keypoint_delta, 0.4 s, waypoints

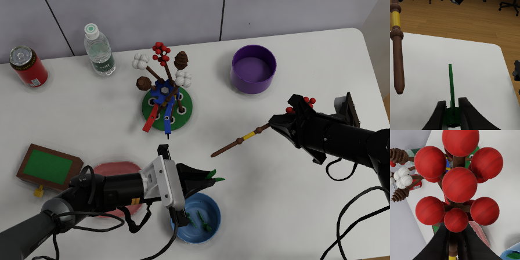R 158 773 308, -65 60 47, 43 80 -41, 7. L 24 818 208, 93 31 20, 26 -17 -95, 10. Camera 1018, 0 94 35, 100 0 0

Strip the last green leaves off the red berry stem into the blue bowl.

R500500500503506497497494503 L497541475481538519485530500
